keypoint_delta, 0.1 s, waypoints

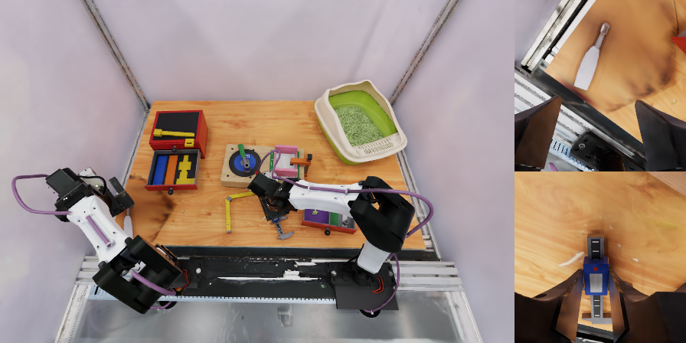R 45 835 310, -12 94 31, 93 0 36, 26. L -459 723 275, -29 88 37, 77 -1 64, 86. Camera 854, -1 86 50, 100 2 0

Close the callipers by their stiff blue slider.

R499499509534499520487499497 L500500501503500501496499495
